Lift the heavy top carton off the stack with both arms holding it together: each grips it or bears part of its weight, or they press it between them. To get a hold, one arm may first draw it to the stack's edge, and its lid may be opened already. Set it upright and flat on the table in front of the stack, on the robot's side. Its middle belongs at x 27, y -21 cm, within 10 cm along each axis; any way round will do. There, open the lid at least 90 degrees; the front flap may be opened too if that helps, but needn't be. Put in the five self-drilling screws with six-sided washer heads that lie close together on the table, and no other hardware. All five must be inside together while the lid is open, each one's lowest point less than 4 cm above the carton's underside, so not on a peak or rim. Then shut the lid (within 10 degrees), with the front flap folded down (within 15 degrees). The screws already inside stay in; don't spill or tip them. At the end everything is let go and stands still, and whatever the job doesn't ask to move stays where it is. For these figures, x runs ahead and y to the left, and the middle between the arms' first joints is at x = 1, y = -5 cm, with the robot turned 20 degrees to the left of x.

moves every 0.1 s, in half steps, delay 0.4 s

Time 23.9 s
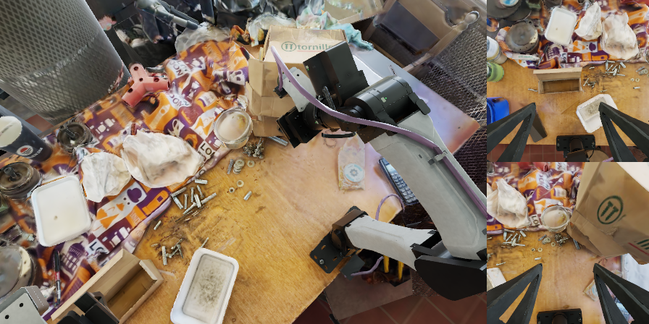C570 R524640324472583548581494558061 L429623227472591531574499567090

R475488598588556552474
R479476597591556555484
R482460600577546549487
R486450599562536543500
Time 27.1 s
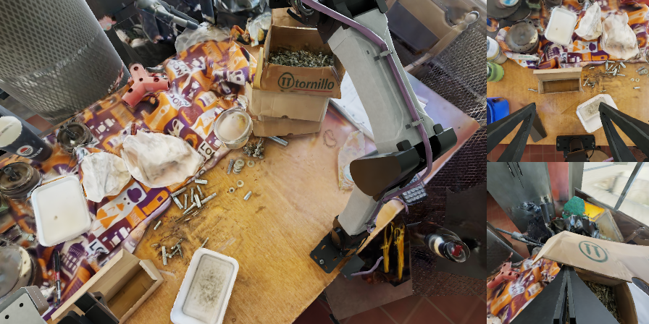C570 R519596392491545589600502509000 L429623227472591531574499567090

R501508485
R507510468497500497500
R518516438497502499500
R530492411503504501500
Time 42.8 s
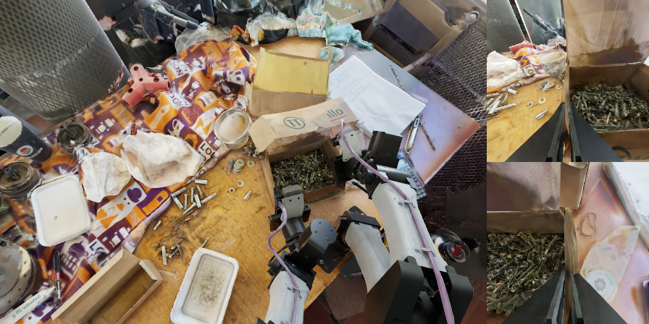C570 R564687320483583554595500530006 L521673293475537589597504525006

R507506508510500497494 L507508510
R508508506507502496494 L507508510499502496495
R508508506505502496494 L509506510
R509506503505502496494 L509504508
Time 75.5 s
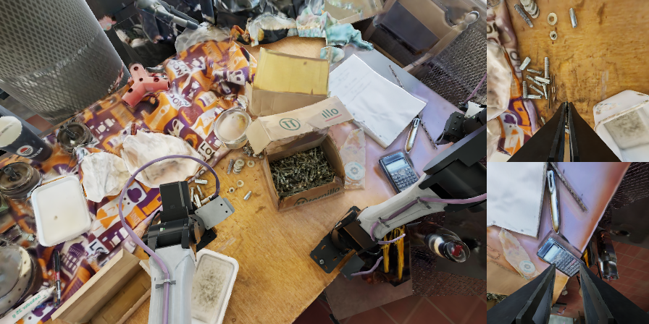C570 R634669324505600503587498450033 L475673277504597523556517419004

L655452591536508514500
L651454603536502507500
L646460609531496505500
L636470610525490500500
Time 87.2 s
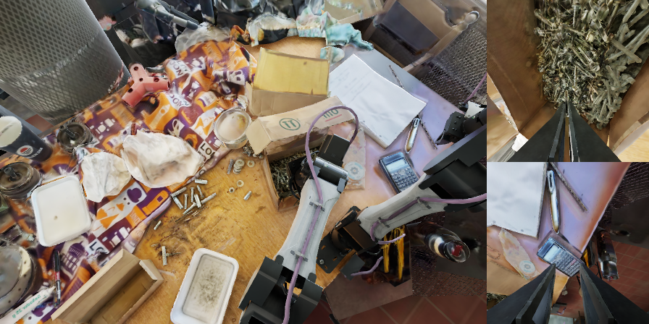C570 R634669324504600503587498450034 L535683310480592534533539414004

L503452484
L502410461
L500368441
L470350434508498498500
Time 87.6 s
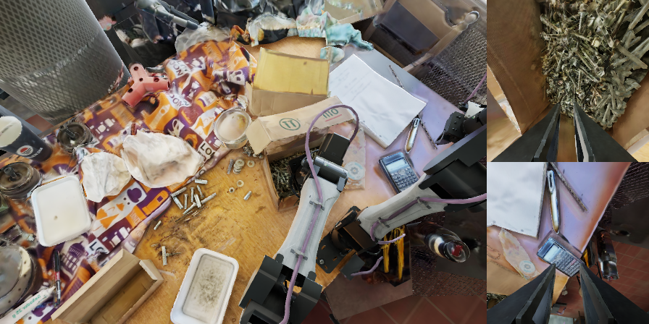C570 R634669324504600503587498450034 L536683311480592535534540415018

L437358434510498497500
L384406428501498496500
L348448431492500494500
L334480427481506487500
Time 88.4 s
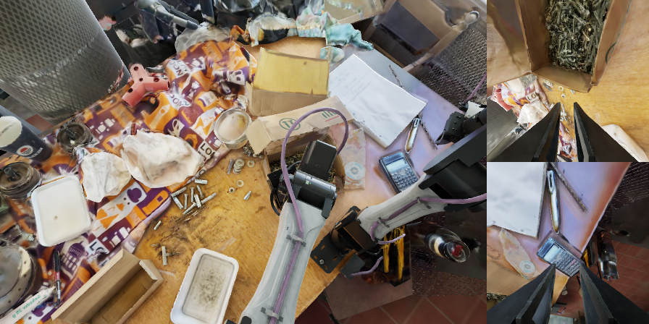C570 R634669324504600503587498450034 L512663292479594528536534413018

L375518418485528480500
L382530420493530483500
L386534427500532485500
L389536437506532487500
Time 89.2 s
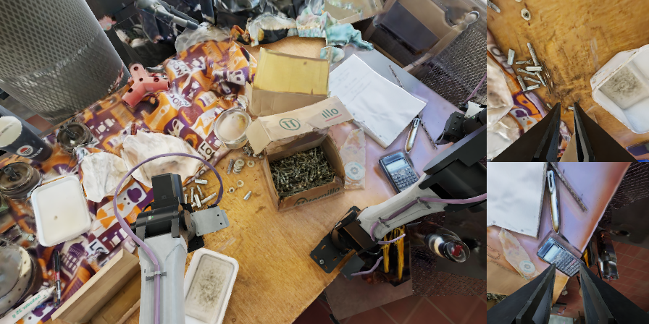C570 R634669324504600503587498450034 L460673266497600506534506406018

L519584481481516479500
L522564484484510482500
L519542488489504487500
L517520493495502491500
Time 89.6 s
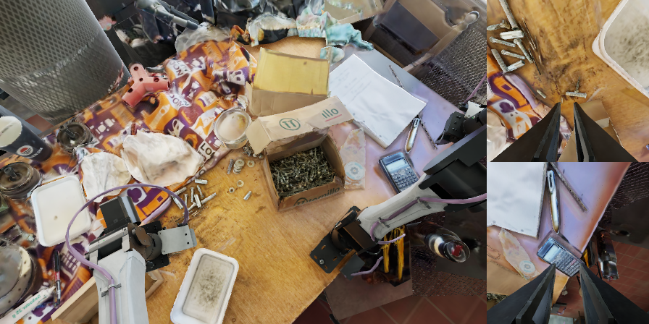C570 R634669324504600503587498450034 L447680261501600505527505404018

L513508494498502494500
L513504494500502494500
L515504493500502494500
L515504493498502494500
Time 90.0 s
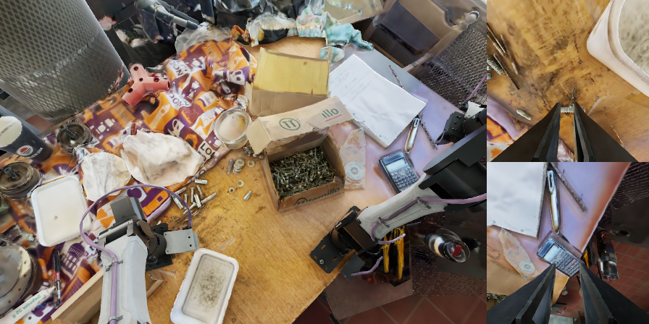C570 R634669324504600503587498450034 L449690259507600496523494403018

L515504493498500492500
L513502494498500494500
L510502493
L508502493
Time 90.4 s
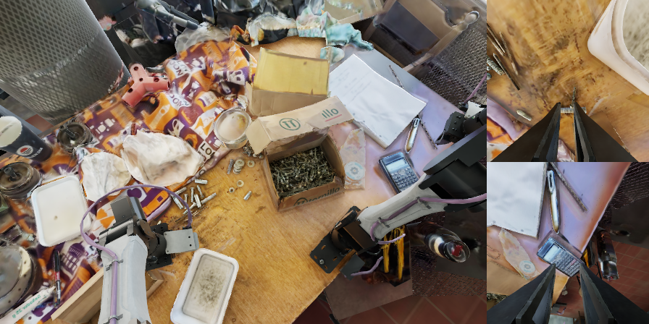C570 R634669324504600503587498450034 L449691259507600496522494403018

L505500496
L503500497
hold
hold
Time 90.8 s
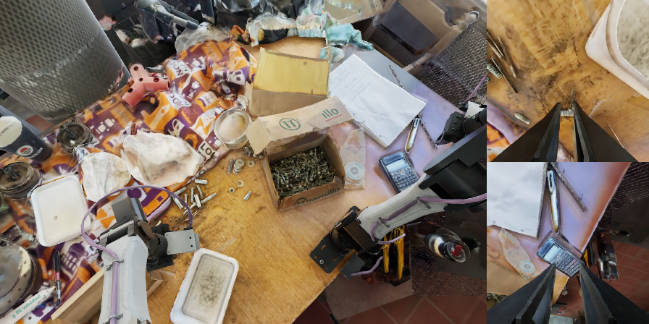C570 R634669324504600503587498450034 L450691259509599496522494403018

hold
hold
hold
L499502498506506500500
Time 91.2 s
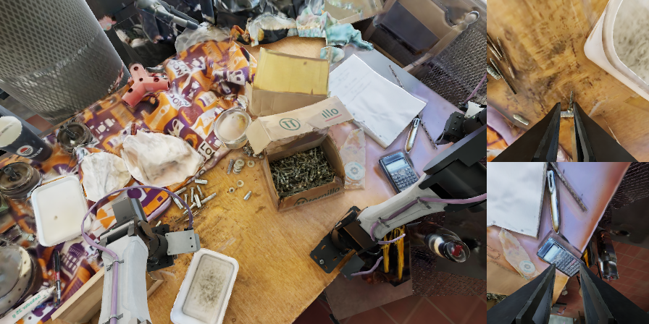C570 R634669324504600503587498450034 L450691259510599496522493403018

L497504497512512498500
L497506499510512499500
L492502509511508501500
L490500516509504501500
L493504511506502500500
L494508506502500499500
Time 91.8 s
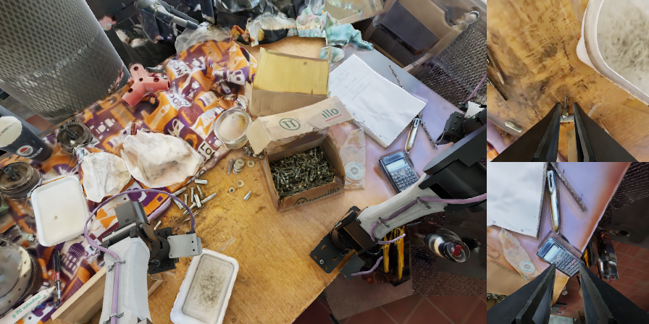C570 R634669324504600503587498450034 L452693255513599494518491402018

L495514504
L495516504500500500500
L495514504
L495512504500500500500
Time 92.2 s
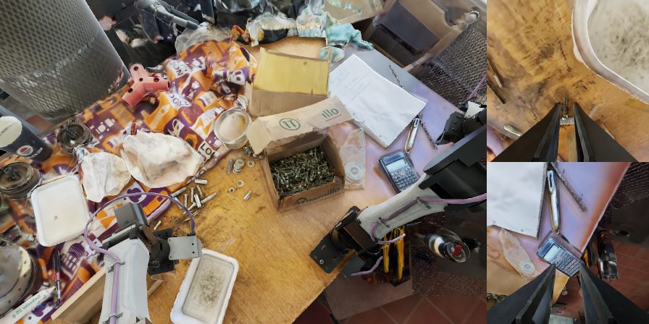C570 R634669324504600503587498450034 L452694256513599495516493402018

L495512504
L493510504
L494506506
L494506506
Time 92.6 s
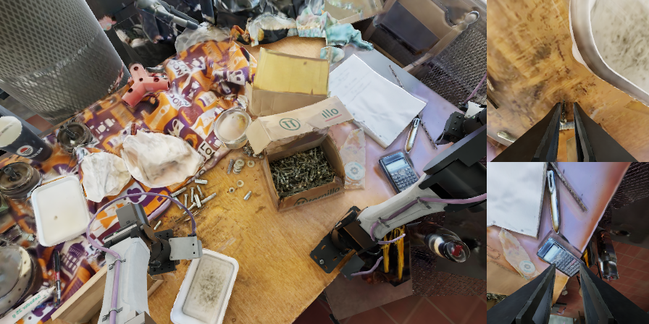C570 R634669324504600503587498450034 L452696255514599493516491402018

L494506506
L494506506
L494506506
L494506506
L494506506
L494506506
L494506506
L494504506
L495504504
L495504504
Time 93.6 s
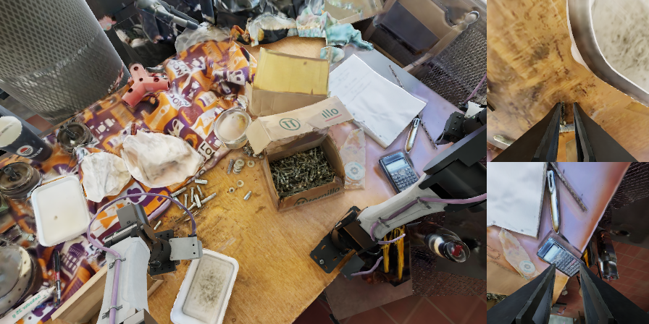C570 R634669324504600503587498450034 L452696255515599493516490402018

L495504504
L495504504
L495504504
L495504504
L495504504
L495504504
L495504504
L495504504
L495502504501500502495
L496502506501500502495
L495502504501500502495
L494500502501500502495
L494500502499500503495
L494500500499500503495
L495500497497500503495
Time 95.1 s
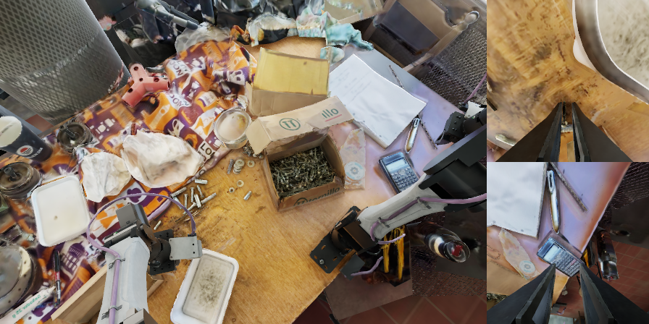C570 R634669324504600503587498450034 L452696256515599494516491402013

L496498495
L495492497499500504500
L494486500501500504500
L491466505509500508508
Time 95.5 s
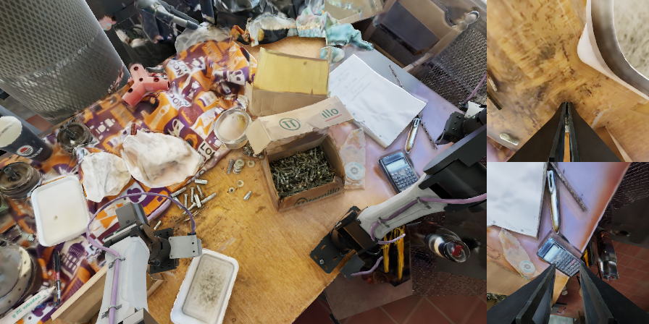C570 R634669324504600503587498450034 L452696257515599495516493402004

L489446512514500512500
L486410523527500519500
L491376532538500521500
L541366550538496513500
L592378565530494501500
L644398576520494489500
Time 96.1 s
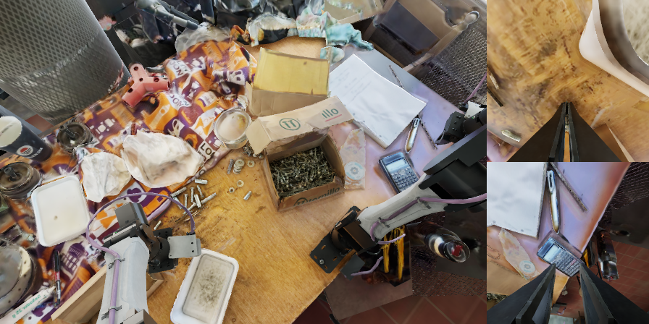C570 R634669324504600503587498450034 L450695258512599497516495401004

L664404580517490482500
L671406575519482479500
L672410571520478479500
L678420569526474481500
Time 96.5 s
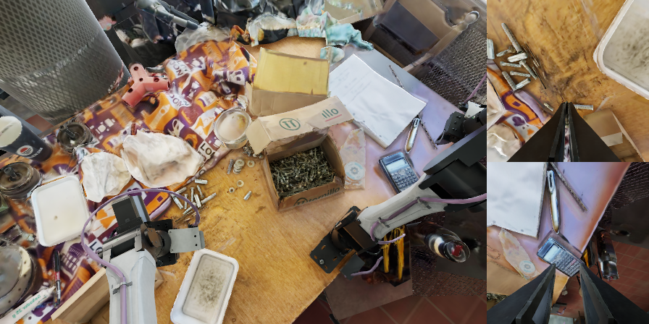C570 R634669324504600503587498450034 L459678268503599514513514402004

L678430571531470484500
L677440576533468485500
L672442584536464488500
L663452591534466489500
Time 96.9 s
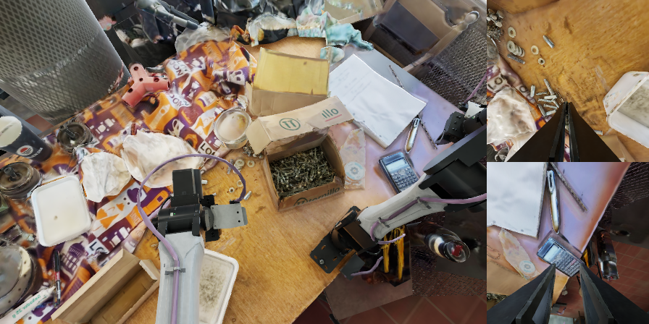C570 R634669324504600503587498450034 L486670280508597522516520403004

L659460590530468490500
L651468586524474490500
L648470583518478490500
L644474576512484492500
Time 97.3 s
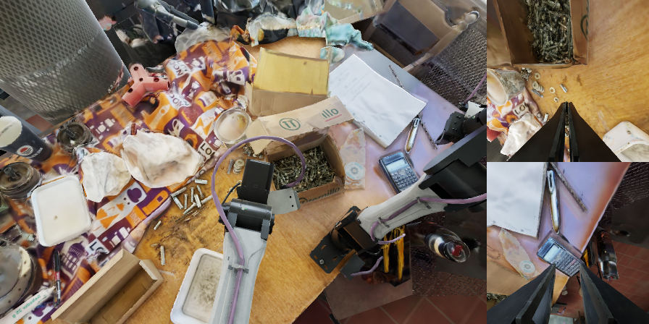C570 R634669324504600503587498450034 L516667290509593534524532408004

L637480567508486493500
L602506556504488494500
L568532548501490497500
L527554540497492499500
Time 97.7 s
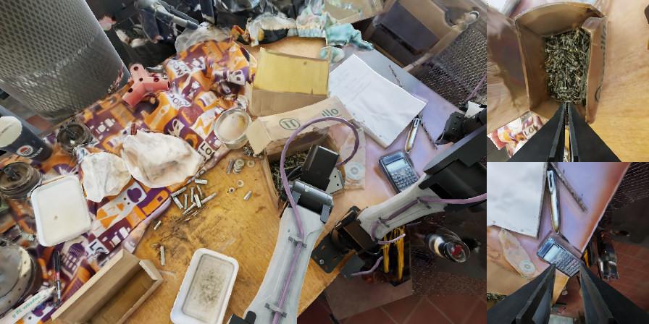C570 R634669324504600503587498450034 L542668304508590543530539413004

L504560545499492498500
L497538537503494497500
L501508537508496493500
L510474530512498490500
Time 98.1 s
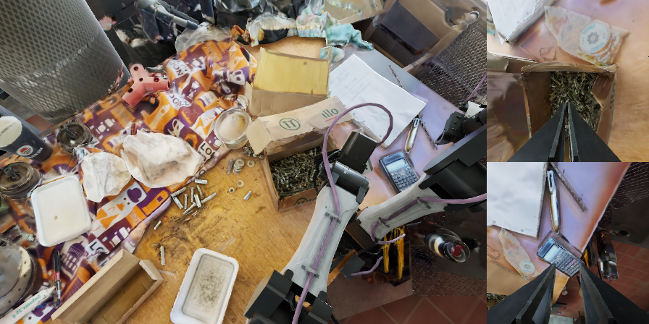C570 R634669324504600503587498450034 L557677313508590543532539414004

L519456526513500489500
L516458516510500493514
L515460514508500493512
L515440500508500493507
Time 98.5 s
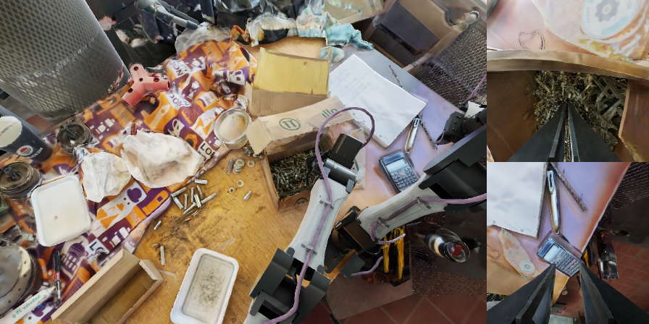C570 R634669324504600503587498450034 L554688316505591540533537413004

L514424485506500494500
L514388460504500494500
L510348440506498494500
L490328430509498489500
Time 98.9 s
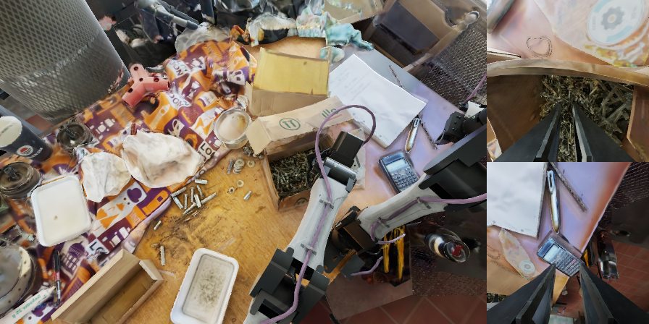C570 R634669324504600503587498450034 L555686317506591542533538414016

L466332427512500484500
L416372434512498479500
L383412449512498473500
L363436466516500470500
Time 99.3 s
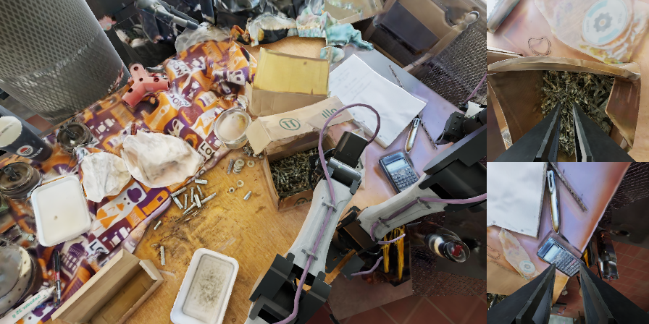C570 R634669324504600503587498450034 L555677312506591541533537413016

L367436479521502466500
L384428497528496449510
L392420511533490433510
L400418530538482421516
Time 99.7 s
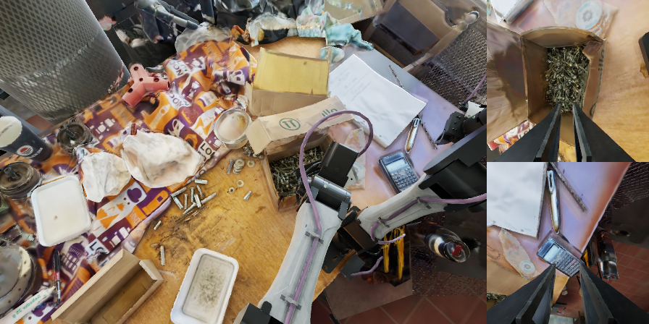C570 R634669324504600503587498450034 L539667300508591541538535414016

L406418541538478416511
L445420558538496410512
L480420569542514407507
L523426585545540404507
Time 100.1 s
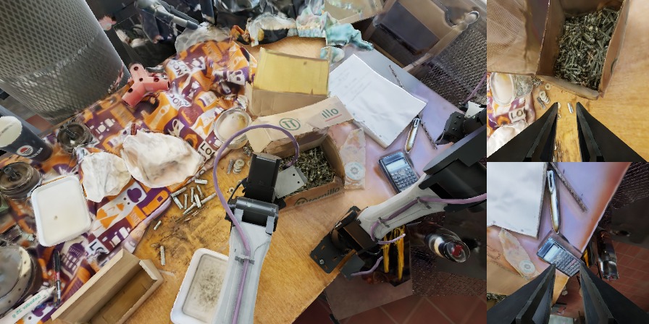C570 R634669324504600503587498450034 L512666298521586546554529421028

L549446587542558402500
L563442587544566408500
L565424578548566413500
L554408552546556433500
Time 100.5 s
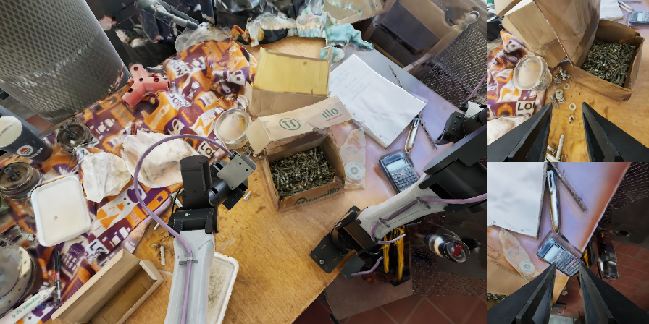C570 R634669324504600503587498450034 L495663306546565560571513431042

L542406526540546449500
L530408501531532471500
L522416491525522486500
L517432486519516494500
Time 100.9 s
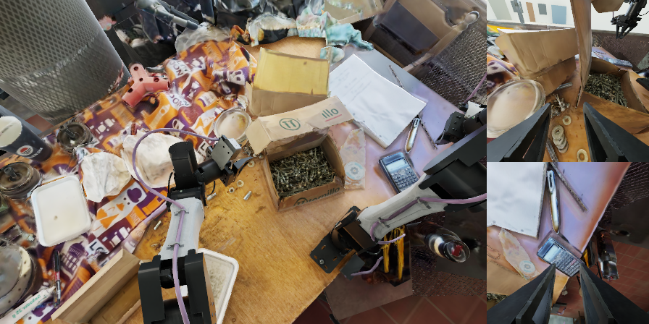C570 R634669324504600503587498450034 L500670325582524552555492417045

L514446491514512498500
L512456492512510498500
L513462494510508499500
L509468495508506499500
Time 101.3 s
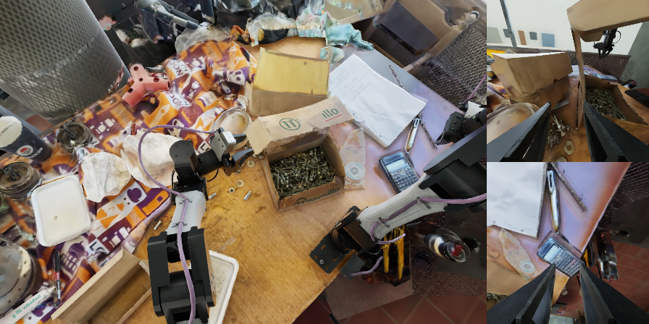C570 R634669324504600503587498450034 L502664326589509545546493411045

L505476496506502500500
L506482498
L504484499
L504486499
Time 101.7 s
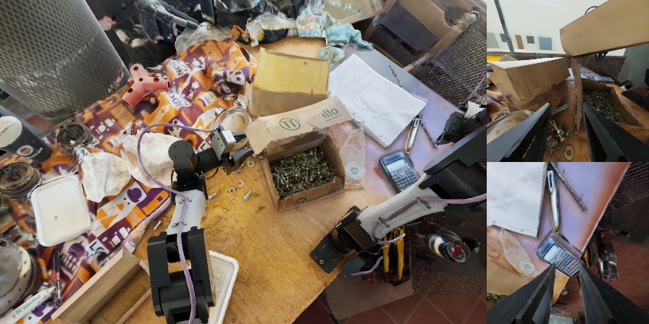C570 R634669324504600503587498450034 L503661326590507543543495410045

L500486500
L498488501
L498492501
hold
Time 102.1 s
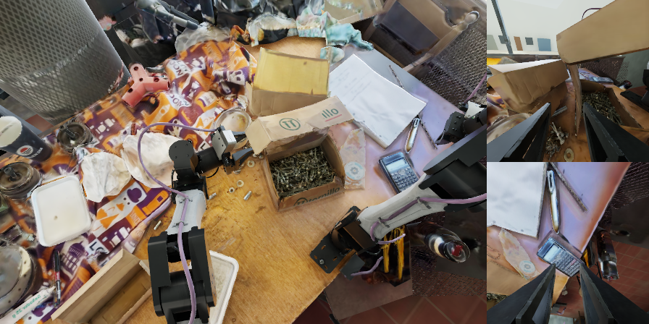C570 R634669324504600503587498450034 L504660325591506542542497409045

hold
L498504501
L498504501
L498504501
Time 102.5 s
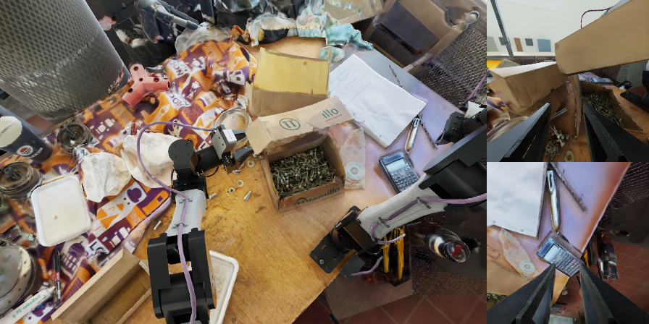C570 R634669324504600503587498450034 L504658325591506542542498409045

L500504500
L500504500
L500504500
L500504500
hold
L511504503
L523504505
L548502512
L566500517
L565498506513500506495
L554496499527500512495
L532496481550498524495
L518498463565498534495
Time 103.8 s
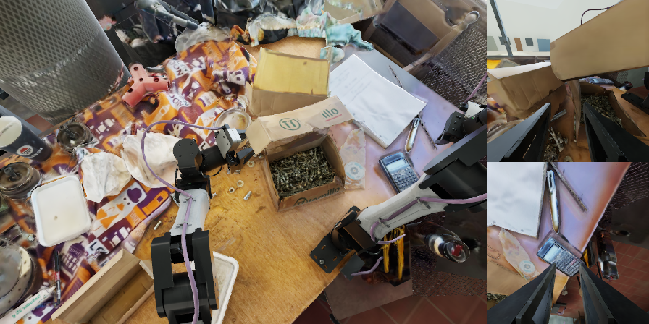C570 R634669324504600503587498450034 L508658326591506542542497409045

L510500453578498540495
L514504451586500546495
L514516453589502547495
L519528454589504547495
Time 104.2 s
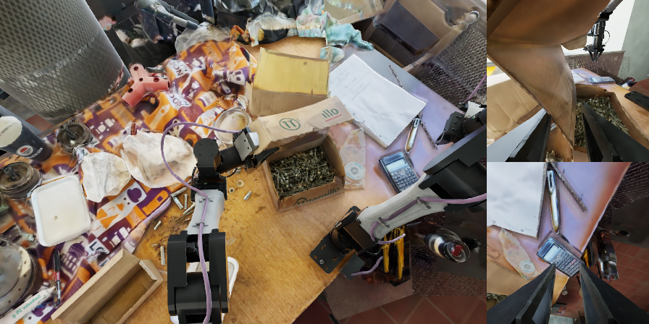C570 R634669324504600503587498450034 L518659323590508542541514410038

L516538459587506548495
L513542462587506548495
L508538472583506543495
L507536475577506538495
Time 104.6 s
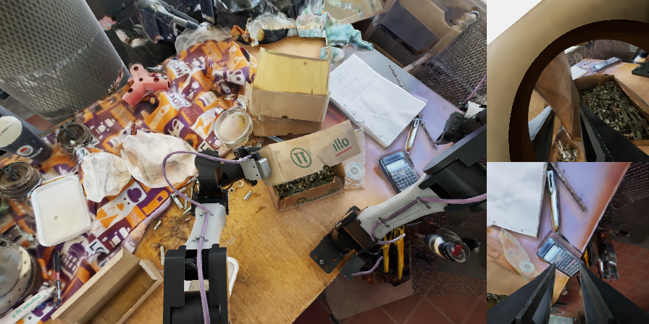C570 R634669324504600503587498450034 L519659315589510545534551421032

L504522486564506530495
L503516491549504522500
L491508492534504514500
L478508490524504509500
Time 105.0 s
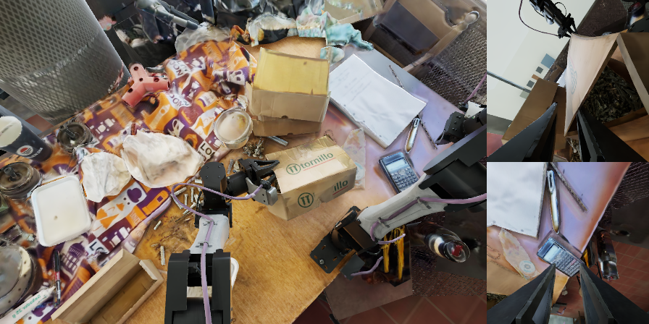C570 R634669324504600503587498450034 L521666308588513546517581445025

L450502487509502503506
L425494482501502497506
L401482479487502492518
L396472477477504486514
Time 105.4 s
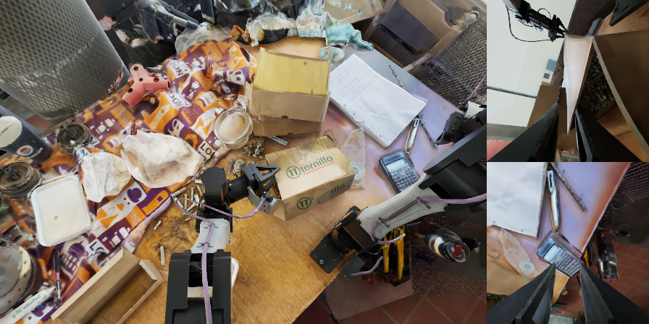C570 R634669324504600503587498450034 L521668306587512547507593463021

L423476476474506485512
L449484479477510486505
L480494483482510491500
L498498488487510494500
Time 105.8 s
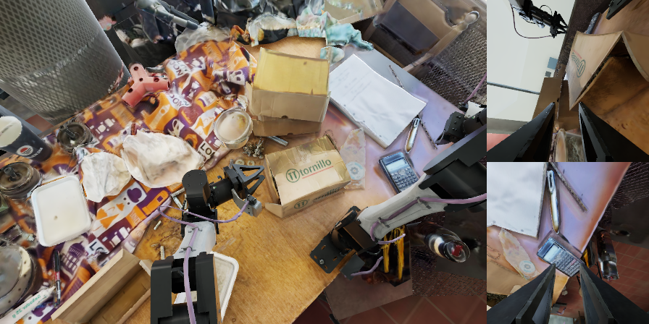C570 R634669324504600503587498450034 L506666305585512551509592463040

L505498490494510494500
L504496494498508494500
L503494495499508496500
L503494497499506496500
